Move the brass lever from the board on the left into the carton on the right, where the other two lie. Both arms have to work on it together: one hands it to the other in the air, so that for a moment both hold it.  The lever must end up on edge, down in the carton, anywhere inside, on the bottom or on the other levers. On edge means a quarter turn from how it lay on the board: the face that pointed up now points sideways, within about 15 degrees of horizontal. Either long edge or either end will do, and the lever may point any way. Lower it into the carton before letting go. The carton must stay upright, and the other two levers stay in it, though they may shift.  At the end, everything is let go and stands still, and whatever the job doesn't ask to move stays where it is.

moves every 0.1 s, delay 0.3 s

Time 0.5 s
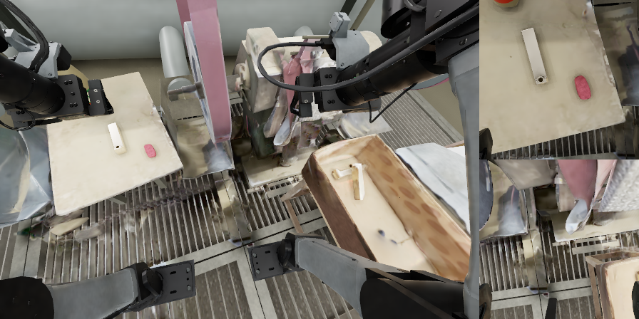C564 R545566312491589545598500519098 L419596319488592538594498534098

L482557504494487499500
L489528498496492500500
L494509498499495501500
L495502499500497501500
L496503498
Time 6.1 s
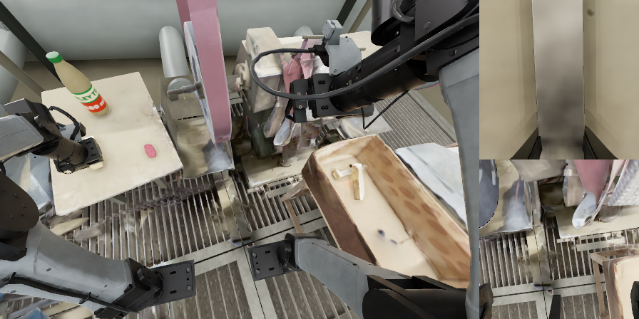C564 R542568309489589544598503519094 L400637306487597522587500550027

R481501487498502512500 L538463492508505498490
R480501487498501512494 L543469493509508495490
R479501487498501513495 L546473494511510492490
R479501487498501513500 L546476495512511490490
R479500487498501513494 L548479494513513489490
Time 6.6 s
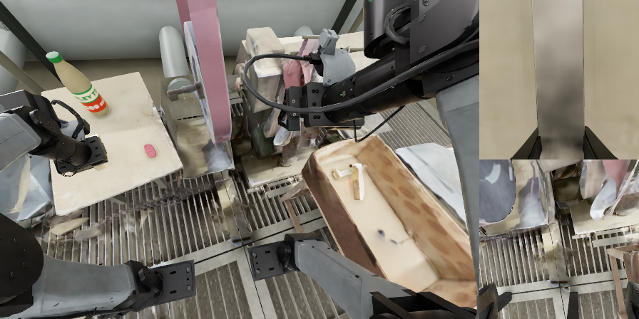C564 R537570304481589542598513516087 L413626302490596524588498547027

R479500488498501513494 L550481494513514488490
R479500489498501513500 L550482494513515489490
R479500489498501513495 L551480495513516488490
R479500488498501514495 L551478494513516488490
R480499488498501513500 L550477494514516487490
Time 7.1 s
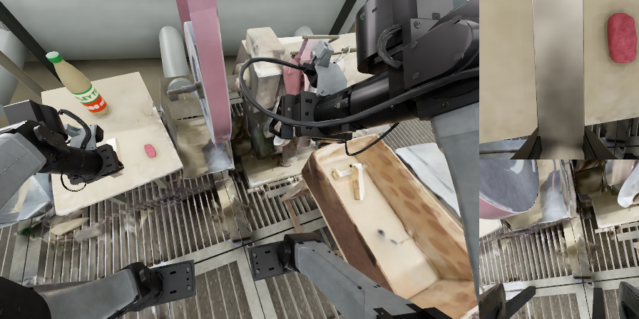C564 R530571299470587539595527514079 L428623295505595532591482537027

R479499487498501514494 L550476494514516487490
R479499487498501514494 L552475493514517486490
R479500487498501513500 L551475494514517486490
R479500487497500513495 L551472493514517486490
R480500487497501513495 L551471492514517485490
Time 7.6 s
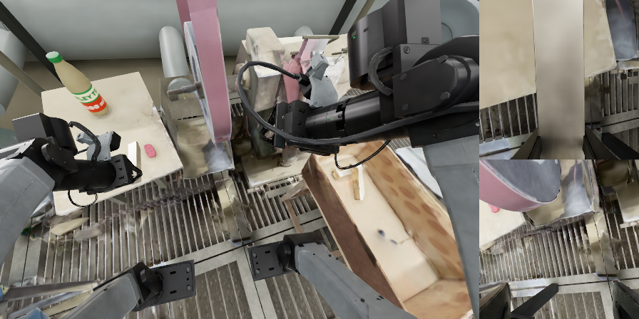C564 R524573294459583537591540511069 L444619290523590537592467523027

R481500488497501513500 L550471492514516485490
R480499487497501513494 L551470492515516485490
R480500487496501514494 L552469490514517484490
R481500487496501513500 L551469489513516483490
R480500486496500512500 L550468489513516483490
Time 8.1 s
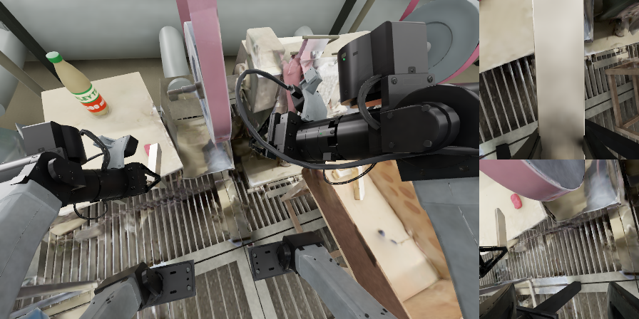C564 R518574290448578536585552509061 L459612285540583540589454506027

R479500485496500511500 L551466487513516482490
R480501485496501510500 L550466486512515482490
R483501486496501508495 L550465485510514482490
R486501488497502506495 L548465485509512483490
R488501491497502504500 L545467485508511484490
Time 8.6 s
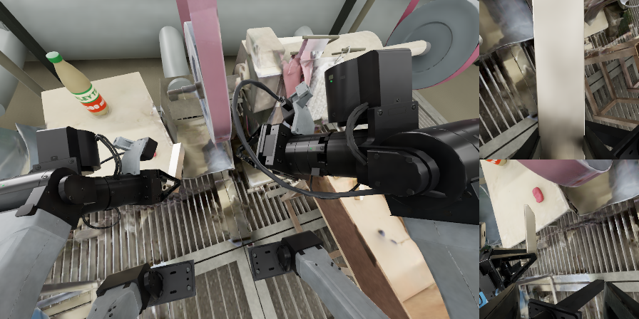C564 R511575285438571534577563508059 L475604281556572540582444487027

R492502494498503502500 L537471487506508485490
R497501498499503501500 L532474488504507487490
L527477489503505489490
L525478490503505491490
L521480491503504492490
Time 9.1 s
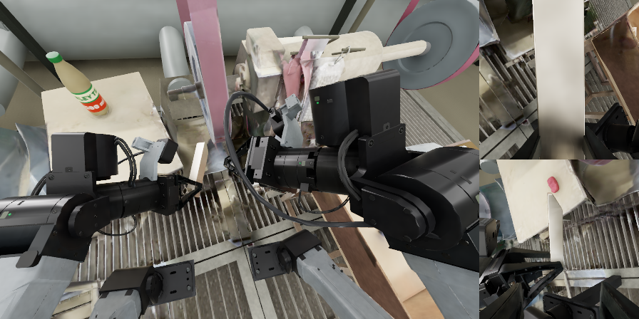C564 R506575280434568533573568506054 L489596277567563538573437475027

L517483492503504494490
L515484494504503495490
L514483494505504495490
L514483494505504495490
L514483494505504495490
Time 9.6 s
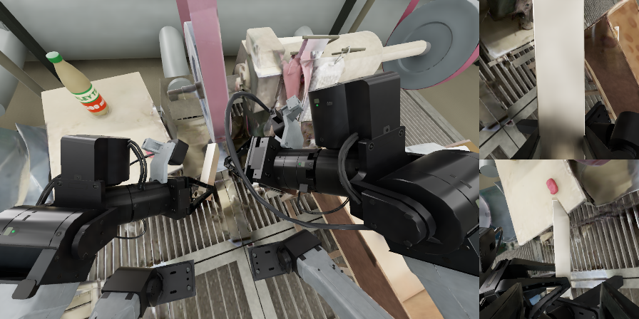C564 R507575281435568534573568505054 L494593275570561537571434475027

L512483495505504495490
L509484496505504496490
L508485497506504496490
L508485497506504496490
L508485497506504496490
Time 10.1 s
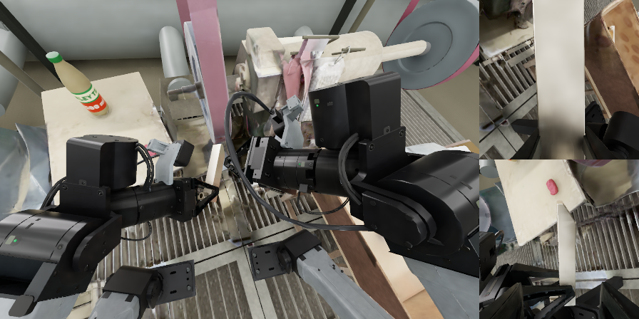C564 R506575281435568534573568505054 L496593274570561537570433476027

L507485497507505496490
L506487497506504496490
L505490497504504497490
L504492498503503498490
L503495498502503499490
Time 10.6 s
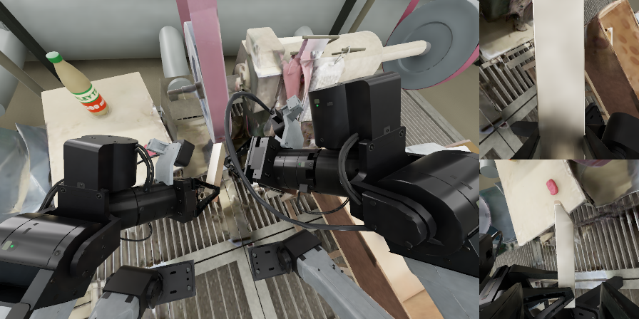C564 R506575281435568534573568505054 L497590274572558538569433473027

L502496500
L501497500
L500497501
L500497501
L500497501
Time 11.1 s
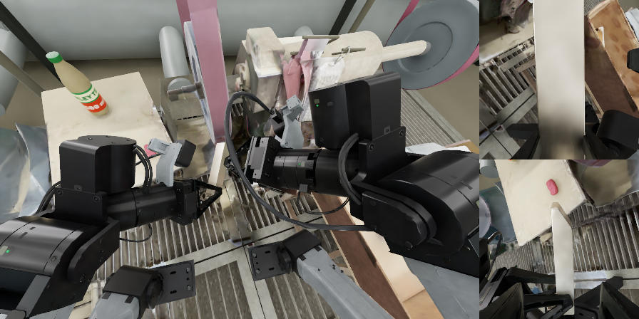C564 R506575281435568534573568505054 L498590273574557537567432470027

hold
hold
hold
hold
R492508504501499499500
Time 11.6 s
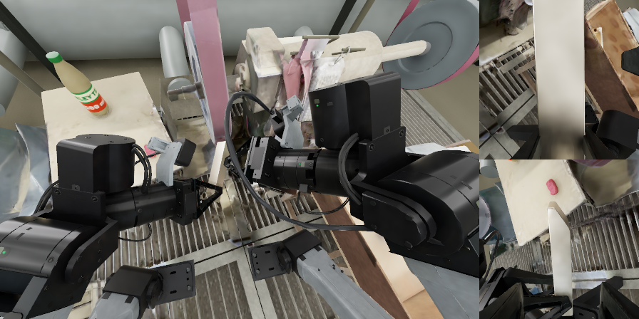C564 R506575281435568534573568505054 L498589273574556537567432469027

R486514507502498499500
R486518508
R490518508499502498500
R492516509499502497500
R495513507499502497500
R496511507499502498500
R496510506499502498500
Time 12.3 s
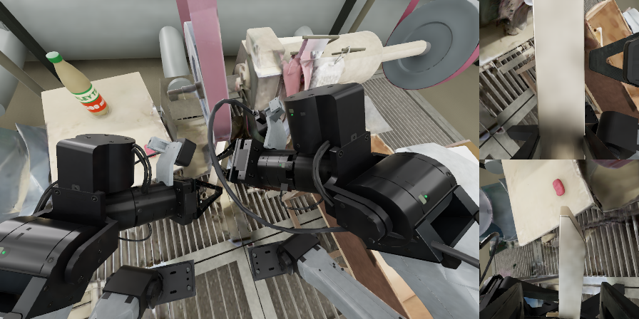C564 R500580283433566534573568512054 L498589273574556537567432469027

R496510505498502498500
R496510505498502499500
R495510505498502499500
R497509504498502499500
R499507503498502498482
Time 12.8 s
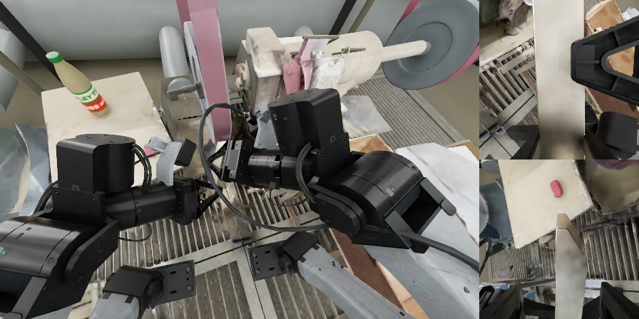C564 R498583285433566534573567512054 L498589273574556537567432469027

R500505503498502499482
R500503503498502499491
R500503502
R500503502
R501502502
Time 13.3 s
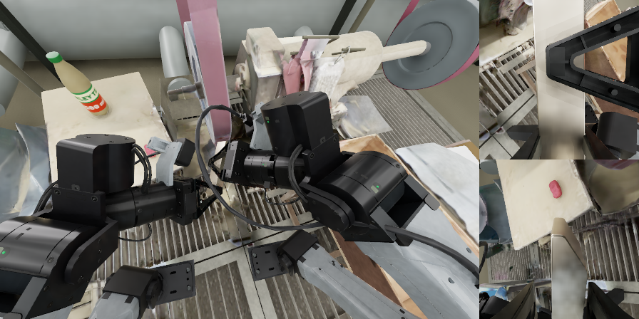C564 R497584285434566534573567511037 L498589273574556537567432469027

R501501501500501499464
R501500501500500500464
R500498500500500500482
R499499500500499500482
R500499500501499500482
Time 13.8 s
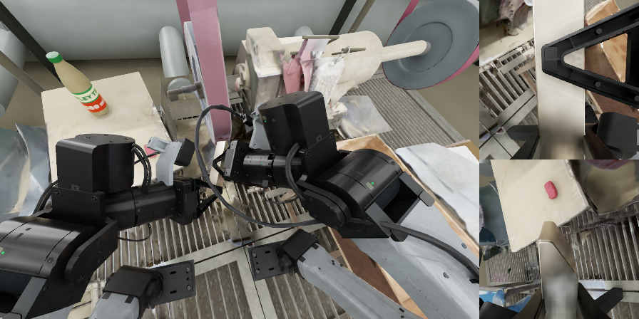C564 R497585286435568535574567509019 L498589273574556537567432469027

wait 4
L500501500499499500526
L500501500499499500526
L500502500499499500521
R499496500 L499506499
R499494500 L499508499
R499494500 L499508499
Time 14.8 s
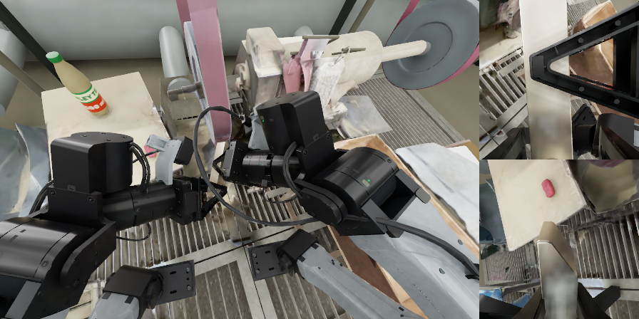C564 R497587286437570533576565509019 L498586273574554539566433467051

R499494500 L487500494
R499495500 L476491488
R499495500 L476483491
R512496502500501500490 L478469500509504499500
R526496504499502498490 L477467502508506500500
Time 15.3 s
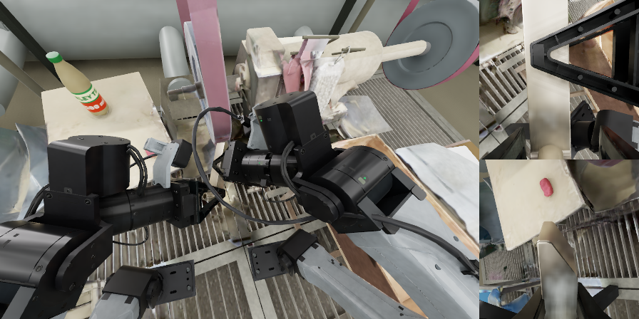C564 R497587286436569533576565509019 L493587270572559536568430477051

R528495504 L480470505509506500500
R528489505503499494490 L489479507513507501500
R530485505504498491490 L496488504512506501500
R534486507504499489490 L499493501507504500500
R537489509505499487490 L499495501504502500500
